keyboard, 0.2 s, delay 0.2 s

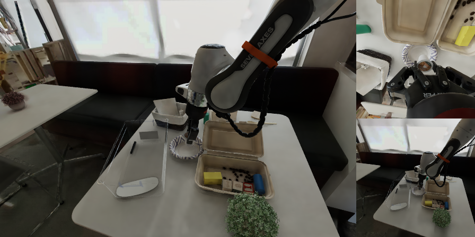R 16 424 499, -21 98 5, -3 5 -100, 51. Camera 518, -4 56 83, 100 7 0

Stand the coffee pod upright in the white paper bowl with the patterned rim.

> f9 x40
